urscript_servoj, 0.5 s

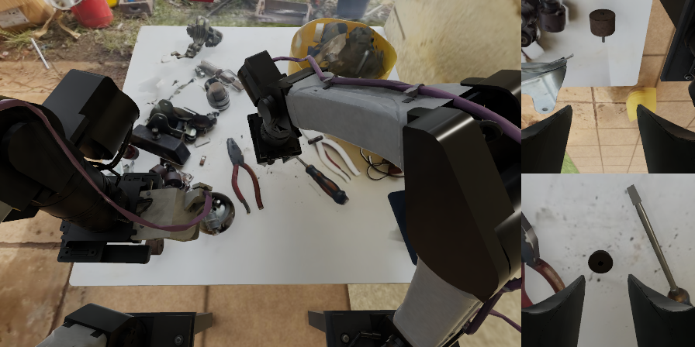R joints 31 114 78 -37 6 18, 348 -29 30, 31 7 -95, 21 -98 0, 41. L joints -16 67 62 -86 0 75, 158 221 165, -1 1 -100, -100 1 1, 63. Camera 57 3 559, 43 0 -90, -1 -100 0
servoj([0.5341, 1.9931, 1.3625, -0.6395, 0.0974, 0.3146]) # right
rq_move(134) # right
servoj([-0.2760, 1.1641, 1.0805, -1.4938, -0.0042, 1.3047]) # left
rq_move(70) # left

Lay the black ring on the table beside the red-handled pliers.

servoj([0.4579, 1.6834, 1.4605, -0.9601, 0.0653, 0.2404]) # right
rq_move(133) # right
rq_move(72) # left
